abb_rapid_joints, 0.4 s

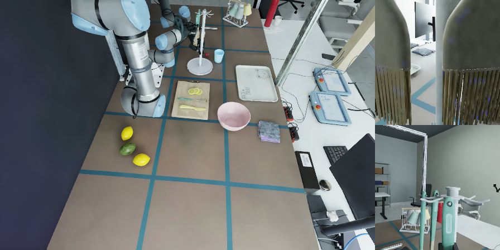R joints 9 -54 99 -10 59 7, 363 98 353, 61 79 -7, 79 -61 2, 14. L joints -22 -107 -112 20 -278 160, 409 141 132, 47 -81 -36, -87 -50 0, 20. Camera 405 -1138 1005, -4 57 -82, 100 8 1
T_ROB_R: MoveAbsJ [8.7,-53.8,99.3,-9.7,58.5,6.7], vmax, fine, tool0;
T_ROB_R: g_MoveTo 13.5;
T_ROB_L: MoveAbsJ [-21.7,-107.2,-112.3,19.7,-278.5,160.0], vmax, fine, tool0;
T_ROB_L: g_MoveTo 19.5;

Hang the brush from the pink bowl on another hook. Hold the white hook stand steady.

T_ROB_R: MoveAbsJ [9.2,-53.0,98.3,-9.6,58.9,7.0], vmax, fine, tool0;
T_ROB_R: g_MoveTo 0.3;
T_ROB_L: g_MoveTo 0.0;
